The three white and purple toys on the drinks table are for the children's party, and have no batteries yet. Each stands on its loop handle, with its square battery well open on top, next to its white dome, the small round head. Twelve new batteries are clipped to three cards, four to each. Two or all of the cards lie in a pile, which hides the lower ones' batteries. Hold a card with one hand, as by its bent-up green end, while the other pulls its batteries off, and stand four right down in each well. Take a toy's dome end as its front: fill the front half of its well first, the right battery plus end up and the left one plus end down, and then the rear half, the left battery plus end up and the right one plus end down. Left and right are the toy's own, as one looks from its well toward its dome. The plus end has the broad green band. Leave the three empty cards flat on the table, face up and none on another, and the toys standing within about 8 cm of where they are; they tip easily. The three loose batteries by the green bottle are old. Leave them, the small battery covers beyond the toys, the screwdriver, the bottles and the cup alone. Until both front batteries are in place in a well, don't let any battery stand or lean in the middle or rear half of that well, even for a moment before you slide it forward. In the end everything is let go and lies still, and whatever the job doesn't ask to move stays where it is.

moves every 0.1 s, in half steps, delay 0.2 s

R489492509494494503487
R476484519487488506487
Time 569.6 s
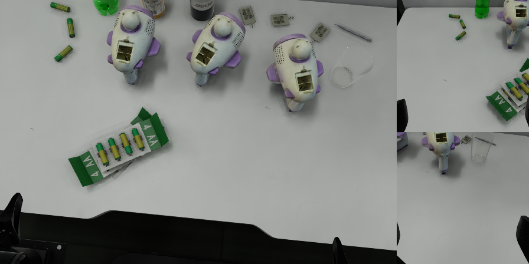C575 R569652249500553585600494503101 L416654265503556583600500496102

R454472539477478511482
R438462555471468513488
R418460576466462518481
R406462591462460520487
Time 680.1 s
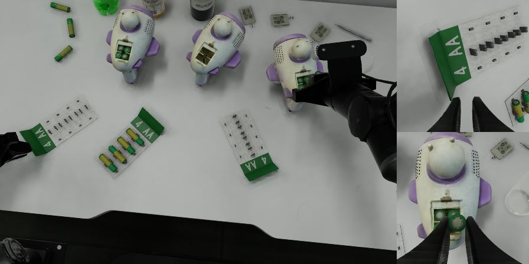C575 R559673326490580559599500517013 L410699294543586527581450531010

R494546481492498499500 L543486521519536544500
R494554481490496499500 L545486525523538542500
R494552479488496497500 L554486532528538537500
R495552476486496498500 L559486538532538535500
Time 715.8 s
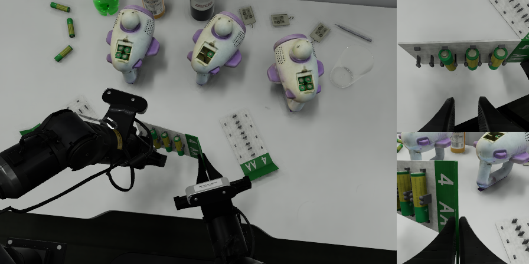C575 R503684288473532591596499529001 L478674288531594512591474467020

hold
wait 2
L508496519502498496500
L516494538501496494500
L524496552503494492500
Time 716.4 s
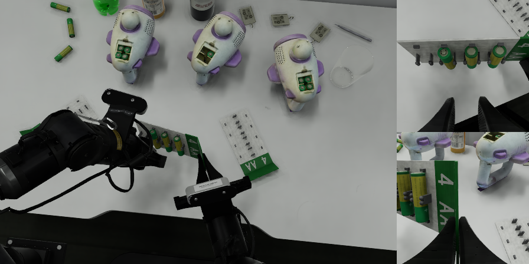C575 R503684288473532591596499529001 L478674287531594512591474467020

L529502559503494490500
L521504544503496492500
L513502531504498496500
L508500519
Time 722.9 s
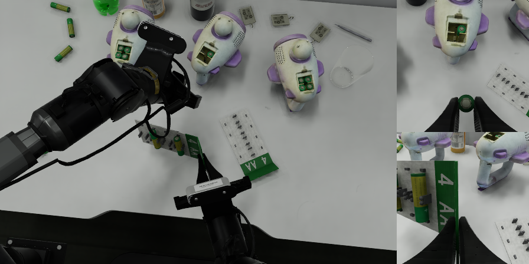C575 R503684288473532591596499529001 L494663321533585541587489453012

L532528585515508508490
L523526566511506507490
L513518541507504505490
L506510521502504504490
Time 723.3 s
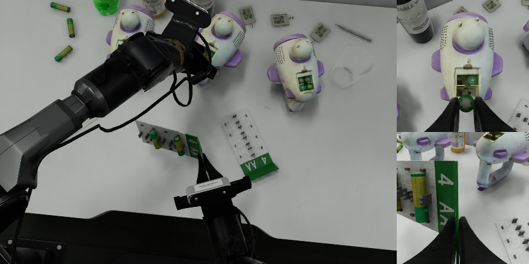C575 R503684288473532591596499529001 L501667338531581549586498448012

L501506510
L501504506
L500504502
L500506502
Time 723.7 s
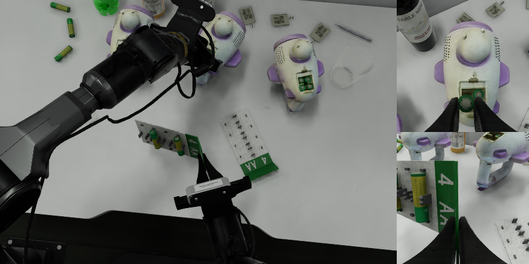C575 R503684288473532591596499529001 L502669341531581550585500447012

L500506502
L500504500
hold
hold
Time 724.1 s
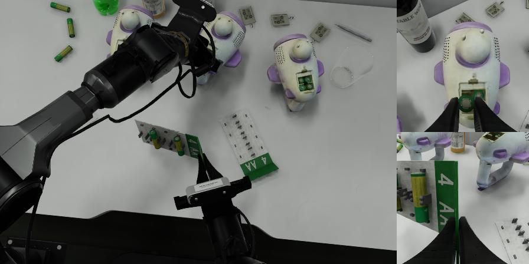C575 R503684288473532591596499529001 L502669342531581550584501447012

hold
L500502504500500502504
L505502511
L508502515
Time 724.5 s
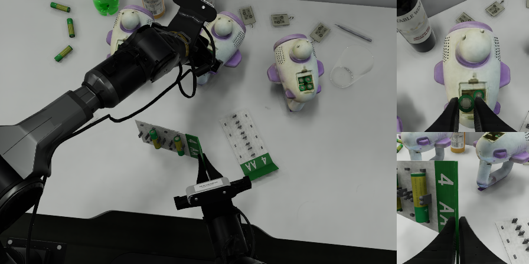C575 R503684288473532591596499529001 L502669342531581550584501446012

L508502517
L505508511
L501514506
L500518502
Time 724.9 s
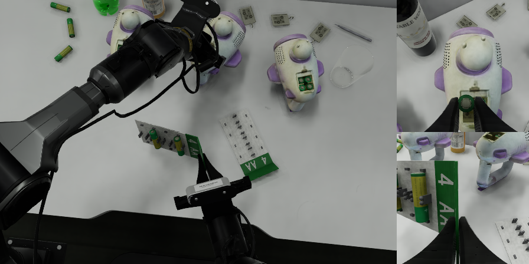C575 R503684288473532591596499529001 L503670344531581550584502446012

L502518500
L500522500
L500524500
L502524500
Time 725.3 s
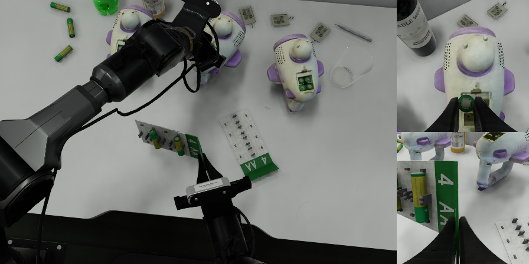C575 R503684288473532591596499529001 L503671345530581550584502446012

L504522500
L504524498
L502528498
L500534500
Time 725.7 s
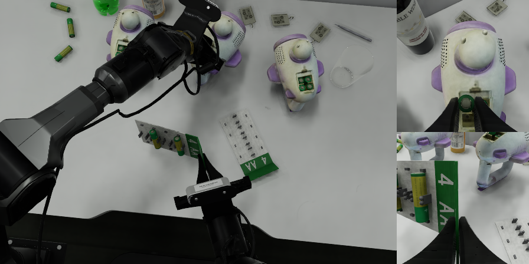C575 R503684288473532591596499529001 L504674345531581550584501446012

L500538500
L498528500
L498516500
L498506500
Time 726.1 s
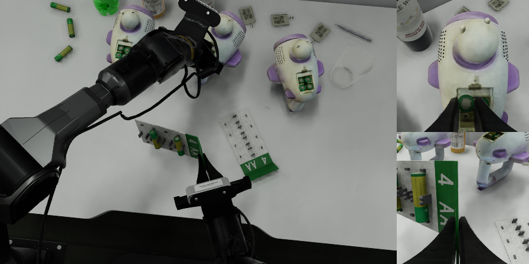C575 R503684288473532591596499529001 L504678345530581550584501446013

L500504500
L500504500
hold
hold
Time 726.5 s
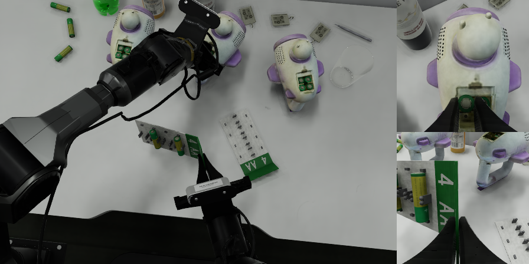C575 R503684288473532591596499529001 L504679345530581550584501446013

hold
L498502500500500500514
L498502500500500500507
hold
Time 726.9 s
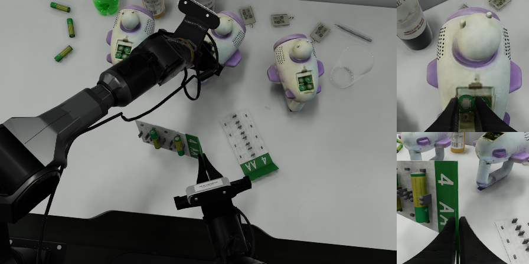C575 R503684288473532591596499529001 L504680345531581550585501447015

hold
hold
hold
hold
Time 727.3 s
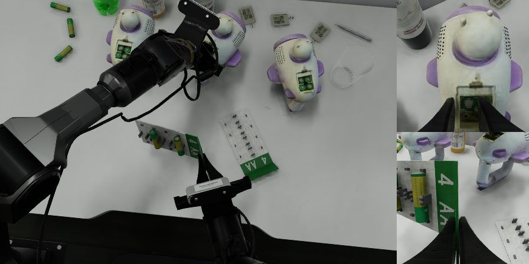C575 R503684288473532591596499529001 L504680344530581550584501447020

L497484494
L493470489
L478452468494498499500
L464438450490496497500
L445442420477492494500
L432452399469490491500
L424474382463488490500
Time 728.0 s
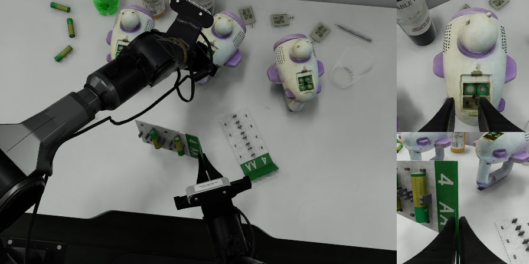C575 R503684288473532591596499529001 L500673340530582549585499448020

L420488376459486491500
L421506372456486489500
L425518371456488489500
L439532382460490488500
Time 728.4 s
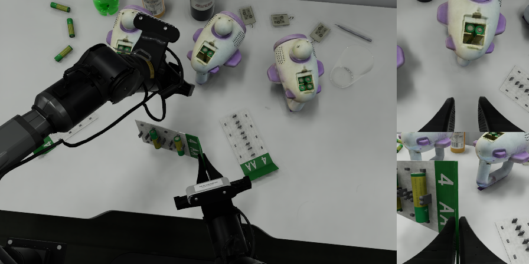C575 R503684288473532591596499529001 L487668322532588535589486456020

L452540395463490490500
L473544421473494493500
L490542443481496494500
L500524468491498495500
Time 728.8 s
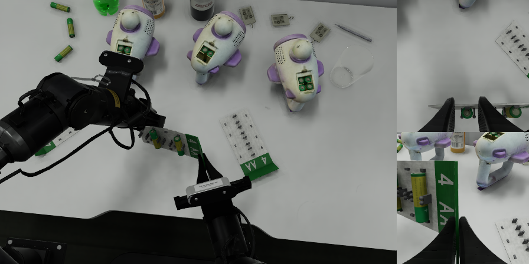C575 R503684288473532591596499529001 L477673304534592519591473468020

L505506487
L506496495
L506494497
L506494495
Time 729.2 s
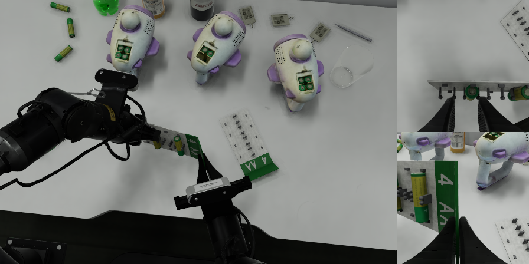C575 R503684288473532591596499529001 L475677299535593514591470471020

L504494496
L504496496
L502498498
hold
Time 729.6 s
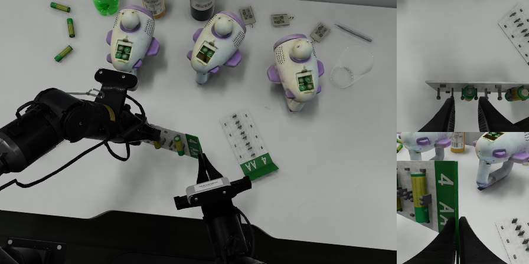C575 R503684288473532591596499529001 L476677299536592515591469471020

hold
L506514501
L512528503
L516536502
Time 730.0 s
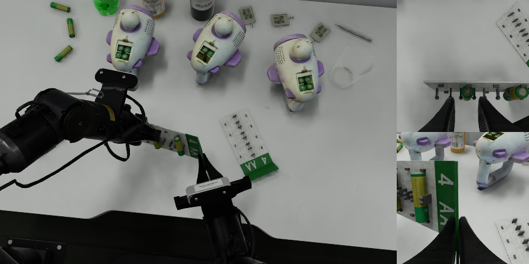C575 R503684288473532591596499529001 L476677299536592515591469471020

L516544498
L514538496
L509532495
L508522497
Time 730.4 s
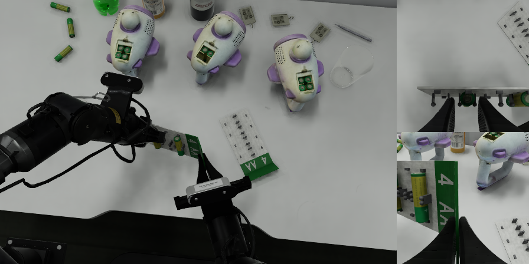C575 R503684288473532591596499529001 L478681299536592515591469471020

L506514497
L504510500
L502508500
L502508500
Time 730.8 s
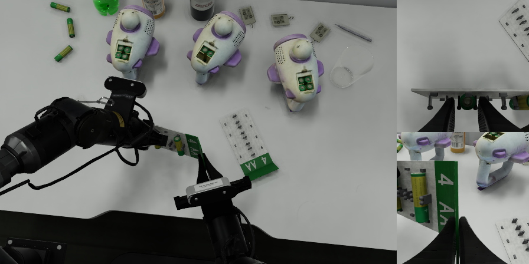C575 R503684288473532591596499529001 L478683298537592515590469471020

L502510500
L502508500
L502504500
hold
hold
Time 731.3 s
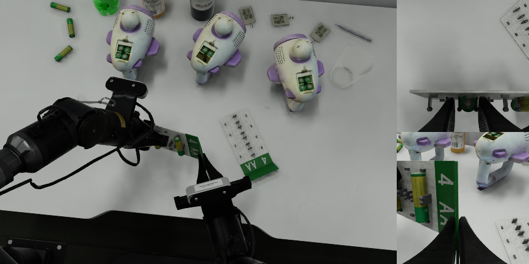C575 R503684288473532591596499529001 L479684298536592515591469471020

hold
L500500500500500500480
L500500500500500500480
L500500500500500500488
L498500500500500500488
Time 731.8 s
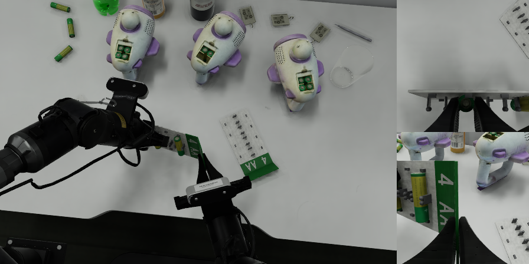C575 R503684288473532591596499529001 L479684298536592514590469471013

L498500500500500500488
L498498496
L495496491
L490494485
L487492477
L483472476
L479452474
L488426499511506505490
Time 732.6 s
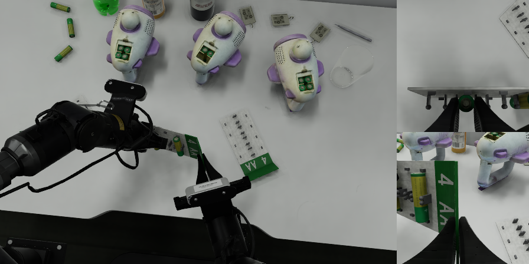C575 R503684288473532591596499529001 L478684297537592515590469471013

L499404526525508509490
L524402570540512512490
L539410598546512513490
L555438617544512515490
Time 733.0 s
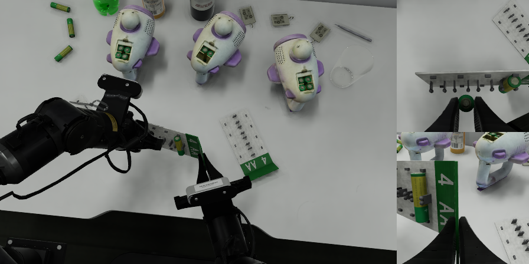C575 R503684288473532591596499529001 L477673297535592520590473466013

L562464622540512516490
L568488623536510514490
L570498625536510512490
L567504617531508507490
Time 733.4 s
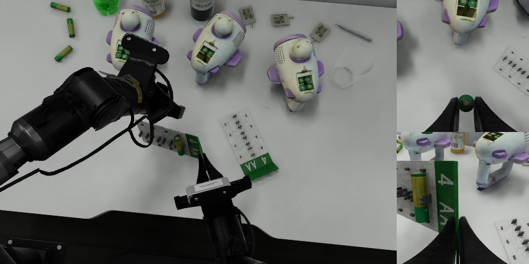C575 R503684288473532591596499529001 L487665316530588538588490454012

L562508606527508505490
L550508583518504502490
L536508566512502501490
L519498542508500499490
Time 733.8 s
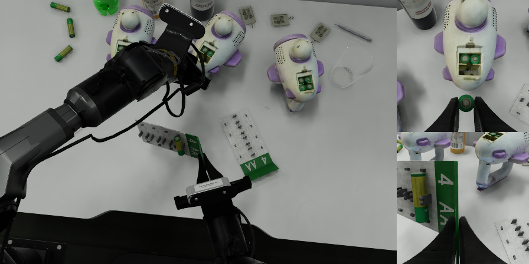C575 R503684288473532591596499529001 L498669333528583548586501449012

L507490525508500499490
L500484516506500499490
L499482512506500499490
L497484512
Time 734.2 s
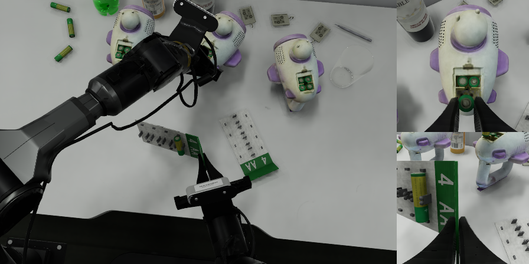C575 R503684288473532591596499529001 L502672338528583549585502448012

L497486510
L497488508
L499490506
L498494504
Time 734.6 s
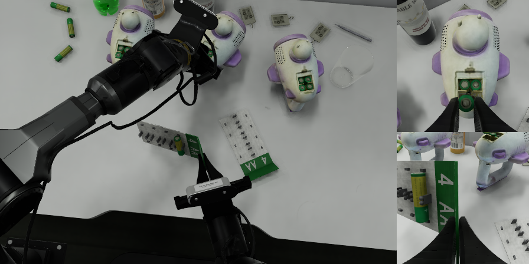C575 R503684288473532591596499529001 L501671339528582550585503448012

L500496502
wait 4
L500502502500500500504
L501504508
L501510506
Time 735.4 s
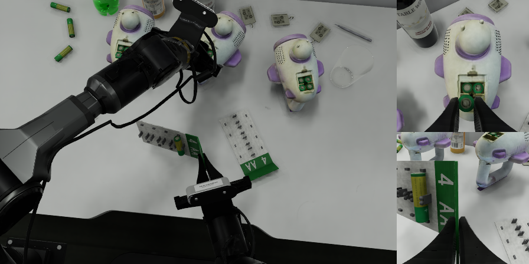C575 R503684288473532591596499529001 L501670340528581551585504448012

L500518504
L500524502
L500530500
L498532498
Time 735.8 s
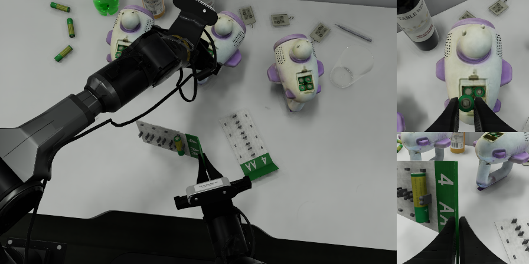C575 R503684288473532591596499529001 L502670341529580552585503448012

L496532496
L495530494
L495526494
L495524492
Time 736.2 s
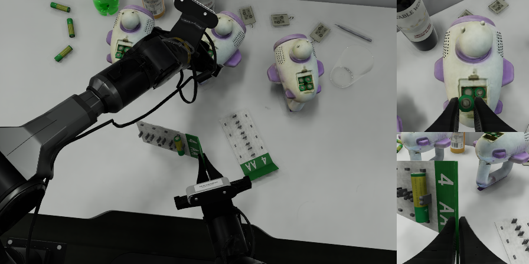C575 R503684288473532591596499529001 L502672341529580552585504447012

L495522492
L495526492
L495528494
L498536498
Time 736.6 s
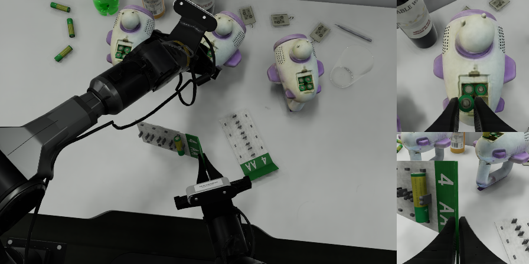C575 R503684288473532591596499529001 L501674341529580552585504447012

L498544498
L496540496
L496530496
L496520496
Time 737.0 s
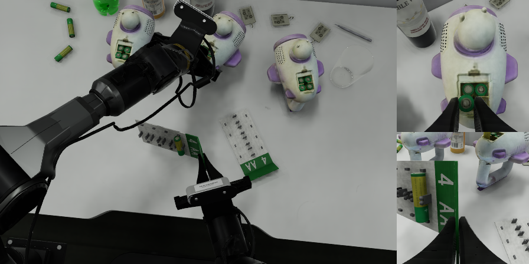C575 R503684288473532591596499529001 L502677341529580552585504447012

L496516496
L496516496
L496516496
L496514496
L498510496
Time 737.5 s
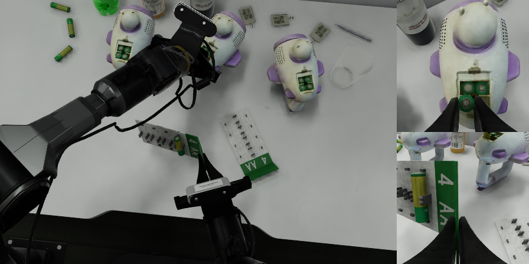C575 R503684288473532591596499529001 L502678341529580552585504447012

L498508496
L498506496
L498504498
hold
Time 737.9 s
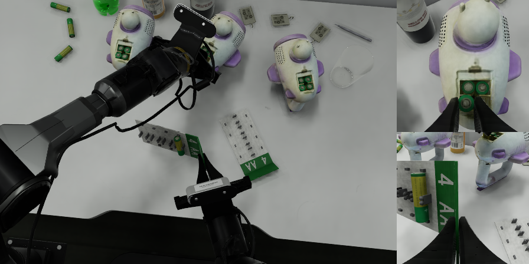C575 R503684288473532591596499529001 L501679341529581552585504448012

hold
L500500498500500500514
L500500498500500500507
hold
